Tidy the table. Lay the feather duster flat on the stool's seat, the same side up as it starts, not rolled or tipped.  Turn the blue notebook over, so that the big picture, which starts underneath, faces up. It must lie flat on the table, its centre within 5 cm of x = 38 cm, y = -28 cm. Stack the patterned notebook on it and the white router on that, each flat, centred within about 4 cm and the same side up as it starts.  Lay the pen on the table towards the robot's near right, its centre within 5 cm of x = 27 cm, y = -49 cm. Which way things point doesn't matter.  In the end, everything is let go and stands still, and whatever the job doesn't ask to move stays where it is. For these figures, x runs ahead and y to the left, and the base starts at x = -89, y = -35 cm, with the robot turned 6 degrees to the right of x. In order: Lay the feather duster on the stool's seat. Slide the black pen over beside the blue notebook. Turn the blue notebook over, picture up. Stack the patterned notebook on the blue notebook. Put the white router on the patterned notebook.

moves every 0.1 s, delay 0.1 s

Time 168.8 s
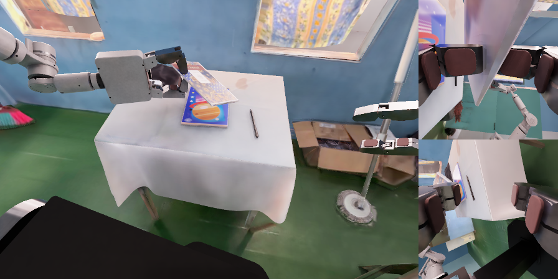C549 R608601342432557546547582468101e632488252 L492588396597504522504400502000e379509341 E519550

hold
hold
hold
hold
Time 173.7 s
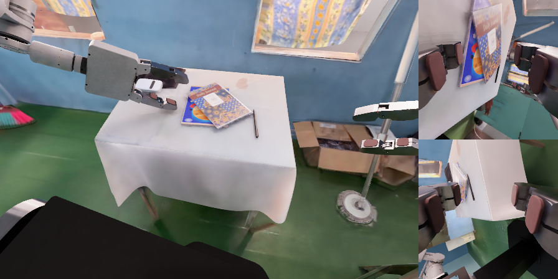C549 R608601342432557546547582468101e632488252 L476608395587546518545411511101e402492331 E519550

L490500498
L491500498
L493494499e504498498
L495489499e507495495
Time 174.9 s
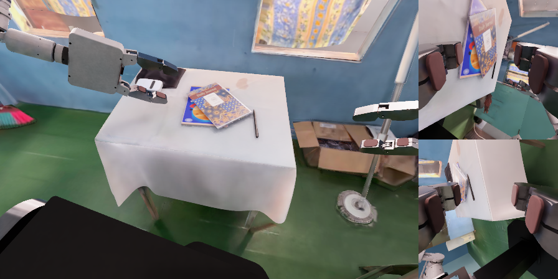C549 R608601342432557546547582468101e632488252 L469600394587546519544411511101e401489327 E519550

L499501501e501500500
L497501506501500501500e503501501
L495501513502501503500e506502502
L493501518503501505500e509503504
L491501523504501506500e511505505
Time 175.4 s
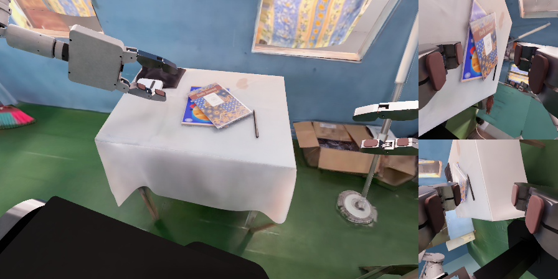C549 R608601342432557546547582468101e632488252 L467599398586548519547412509101e402490328 E519550

L490500528504502507500e512507508
L491500531504503508500e514510510
L492499534506504509500e517512511
L493498535506505510500e518513512
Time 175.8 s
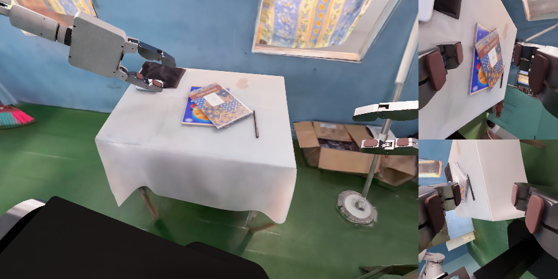C550 R605602343432557546547582468101e628490253 L460600411581555520556417501101e405494331 E519550

L496497535506506511500e519515512
L500496534507506511500e521516512
L505496533507507512500e523517511
L510496530506508513500e523519511
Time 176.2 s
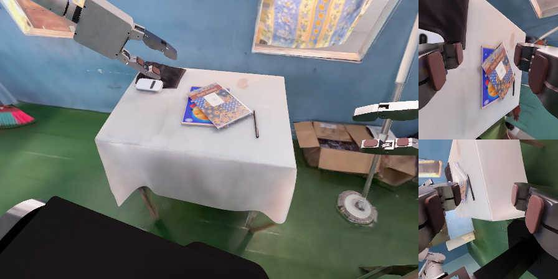C550 R605602343432557546547582468101e628490253 L459598426573566519568428488101e413500336 E519550

L517495527507509514500e524521511
L523496523507510514500e524522510
L528497518506511514500e522523510
L534499513507512514500e523525509
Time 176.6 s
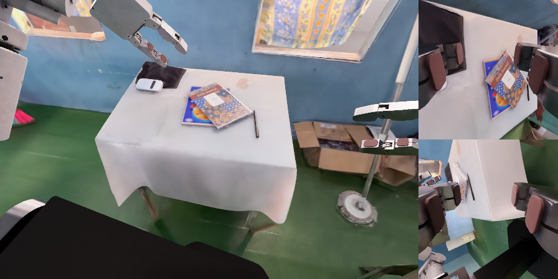C550 R605602343432557546547582468101e628490253 L468596436561577517578444472101e423509340 E519550

L540502507507513513500e524525507
L545505502506513513500e523526507
L548507496506513513500e523526505
L550507490507513512500e524525502
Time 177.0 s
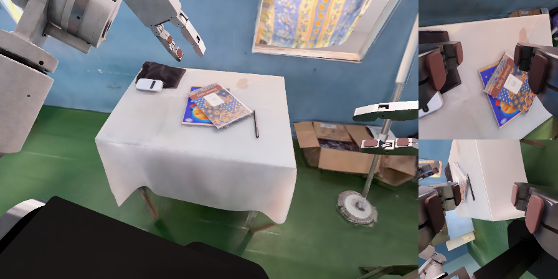C550 R605602343432557546547582468101e628490253 L484596439548587515581464453101e432519343 E519550

L550510484506513511500e524525501
L548514480506513511500e520525501
L550514475505513509500e519523500
L544516473505512509500e517522499
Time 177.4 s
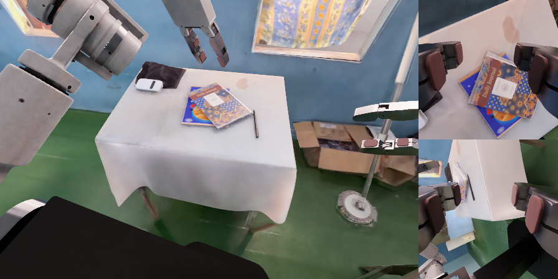C550 R605602343432557546547582468101e628490253 L506600431537592515574481436101e441530344 E519550

L540517471505512508500e516522499
L538514470504510506500e515521499
L539513468503510505500e516517495
L530513471503509505500e516512494
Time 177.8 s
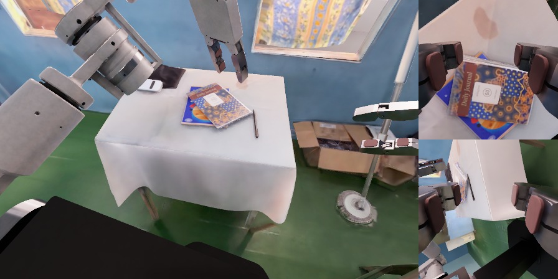C549 R608601342432557546547582468101e632488252 L526604419529594516564493424101e449538344 E519550

L525511474502508503500e509513498
L520509480502506502500e506511499
L513507485502504502500e505507498
L507504491501503501500e503503499
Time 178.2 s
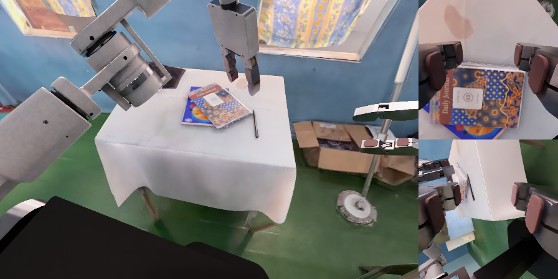C549 R608601342432557546547582468101e632488252 L536609409527595516556498417101e453542342 E519550

L503502497e503499498
hold
hold
hold
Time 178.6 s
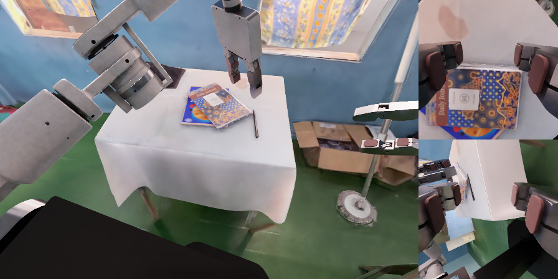C549 R608601342432557546547582468101e632488252 L537609407526595516555499416101e454543342 E519550

hold
L500506500500500501483
L501512500500500501483
L501510500
L500511500500500500483
L500513500500500500482e491509507
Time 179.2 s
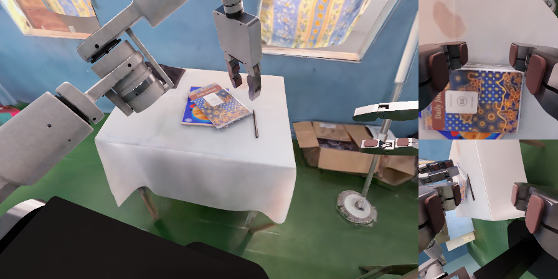C549 R608601342432557546547582468101e632488252 L538613407526595516554499416072e454545342 E519550

L500511500
L498507502
L499507501
L500508500
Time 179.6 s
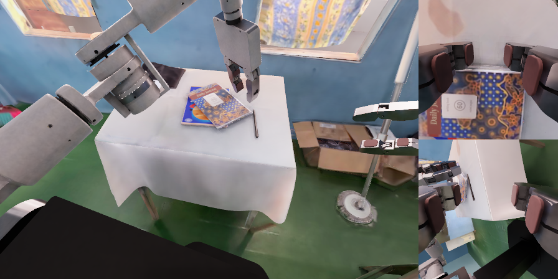C549 R608601342432557546547582468101e632488252 L538617407526595516554500416065e452548344 E519550

L500508500
L494504498
L488501496e479505512
L487501496e478504512
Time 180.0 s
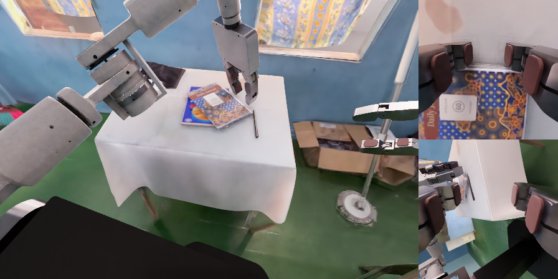C549 R608601342432557546547582468101e632488252 L536619406526595516554500416066e449551346 E519550

L486500498
L486500497
L487501497
L487501496
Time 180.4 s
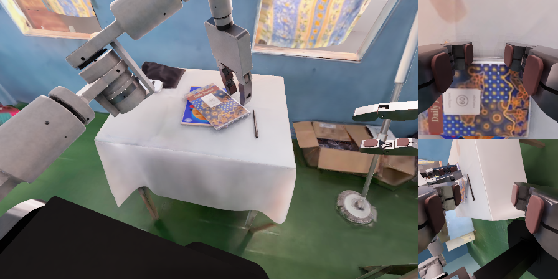C549 R608601342432557546547582468101e632488252 L531619405526595517554500416065e441553350 E519550

L486500495
L486501496
L493501498
L500495501500499500537
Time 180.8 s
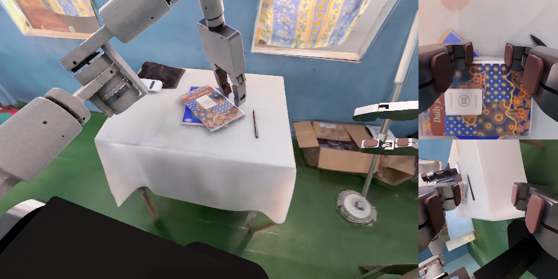C549 R608601342432557546547582468101e632488252 L526619403526595517554500416065e436556352 E519550

L502488502500499500536
L503486502500500500513
L503486502
L503486502
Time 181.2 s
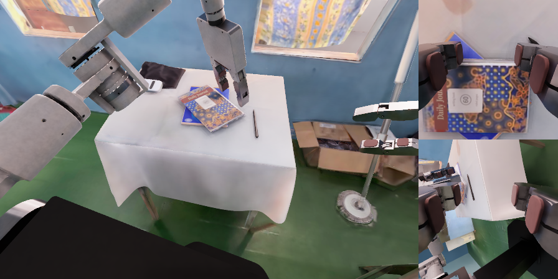C549 R608601342432557546547582468101e632488252 L526615404526595516555500417101e438553351 E519550

L503485502
L503485502e504482496
L503487502e503483496
L501493502
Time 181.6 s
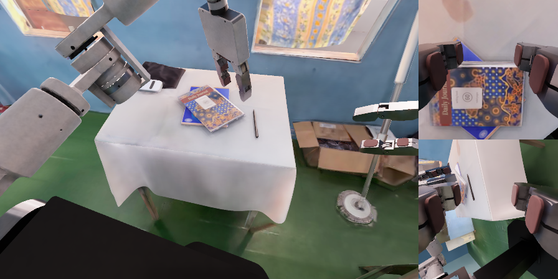C549 R608601342432557546547582468101e632488252 L527610404526595516555499416101e440547350 E519550

L500498501
hold
hold
L498500502e499499500
L491500505501502501500e496498501
